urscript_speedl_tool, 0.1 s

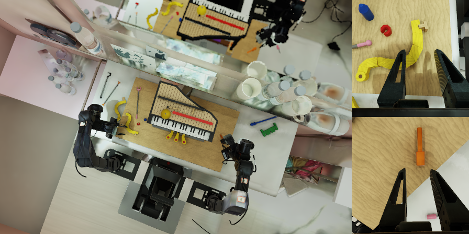R 272 1165 -81, -17 93 33, 89 0 45, 28. L -277 1172 -3, 74 64 -20, -30 5 -95, 33. Camera 1296, 0 100 6, 100 0 0

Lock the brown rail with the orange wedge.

speedl(in_tool([-0.008, 0.010, -0.014, -0.03, -0.10, 0.02]), a=5) # right
rq_move(186) # right
speedl(in_tool([0.000, 0.000, 0.000, 0.00, 0.00, 0.00]), a=5) # left
rq_move(172) # left
